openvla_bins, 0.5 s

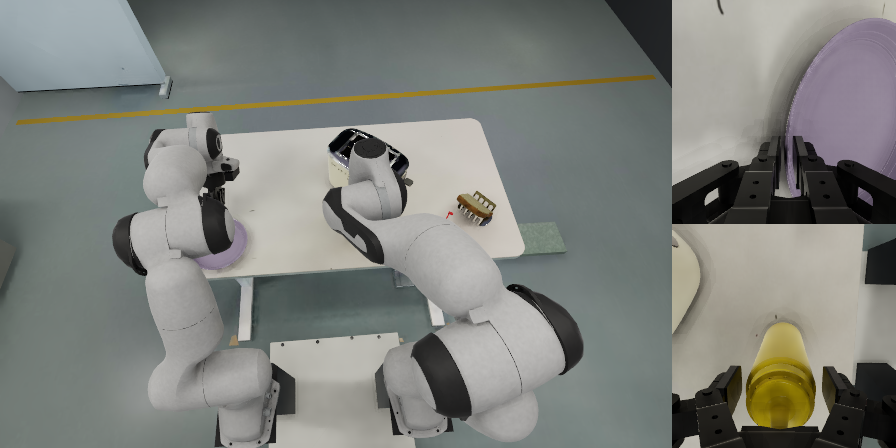R 77 -7 1030, 1 47 88, 6 88 -47, 57. L -388 -29 1170, 5 90 42, 3 42 -91, 10. Camera 1036, -2 -48 -88

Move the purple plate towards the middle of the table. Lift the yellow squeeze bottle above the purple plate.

127 128 126 128 127 129 3 128 128 127 127 128 126 1
